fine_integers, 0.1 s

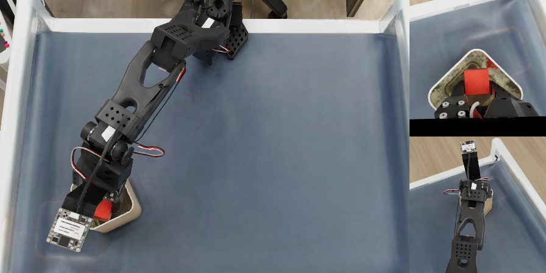R 292 -147 51, 37 -20 -91, -26 -96 10, 27. Camera 361 11 713, -26 -2 -96, -8 100 0
29200,-14710,5051,29010,-3542,6056,2740

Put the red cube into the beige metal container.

29126,-14645,5093,29000,-3614,6085,4274
